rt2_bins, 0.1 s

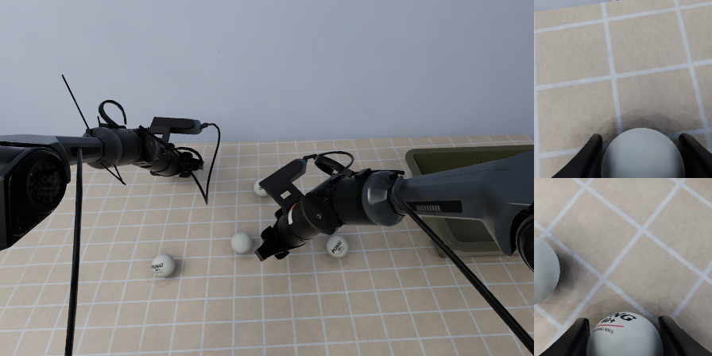R 354 11 22, 35 30 -89, 66 -75 0, 38. L 556 229 21, 61 -8 -79, -13 -99 -1, 38. Camera 8 26 537, 70 1 -71, -1 -100 -2

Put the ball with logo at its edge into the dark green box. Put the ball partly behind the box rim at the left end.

0 126 127 134 127 128 127 169 124 128 131 128 129 131 169
